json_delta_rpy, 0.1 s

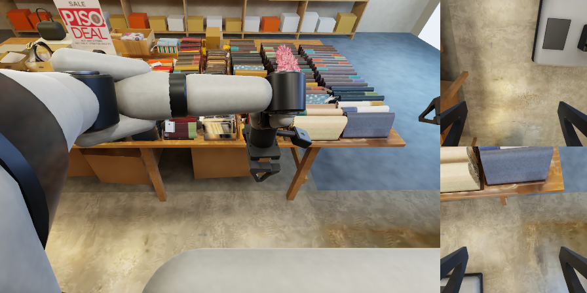R 504 -523 267, 58 -4 -82, -6 -100 0, 89. L 409 -37 193, 0 0 -100, -100 -6 0, 89. Base. Camera 64 62 625, 68 -1 -73, 0 -100 1

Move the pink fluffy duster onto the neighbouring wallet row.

{"base": {"forward": 4.3, "left": 2.8, "turn_left": 0.0}}
